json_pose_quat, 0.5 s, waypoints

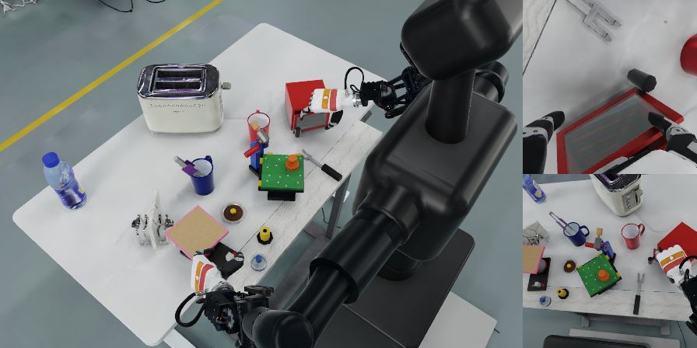R 406 -233 70, 28 19 -94, 81 48 34, 78, tips -15 82 203, -18 182 213, -23 117 143, -43 121 142, -62 127 142. L 285 331 160, 12 -87 -49, 93 27 -25, 66, tips 0 103 184, 6 193 188, 14 135 130, 34 139 128, 53 146 128. Camera -84 644 1135, 37 -46 -81, -78 -63 0
{"right": {"position": [0.406, -0.233, 0.070], "rotation": [0.074, 0.487, 0.856, 0.155], "gripper": 0.078, "thumb": [-0.015, 0.082, 0.203], "index": [-0.018, 0.182, 0.213], "middle": [-0.023, 0.117, 0.143], "ring": [-0.043, 0.121, 0.142], "little": [-0.062, 0.127, 0.142]}, "left": {"position": [0.285, 0.331, 0.160], "rotation": [0.330, 0.467, 0.725, -0.385], "gripper": 0.066, "thumb": [0.000, 0.103, 0.184], "index": [0.006, 0.193, 0.188], "middle": [0.014, 0.135, 0.130], "ring": [0.034, 0.139, 0.128], "little": [0.053, 0.146, 0.128]}}

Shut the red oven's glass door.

{"right": {"position": [0.419, -0.241, 0.070], "rotation": [0.075, 0.488, 0.856, 0.153], "gripper": 0.085, "thumb": [-0.015, 0.083, 0.203], "index": [-0.018, 0.181, 0.213]}, "left": {"rotation": [0.327, 0.463, 0.727, -0.387], "gripper": 0.070, "thumb": [0.000, 0.104, 0.184], "little": [0.053, 0.146, 0.127]}}
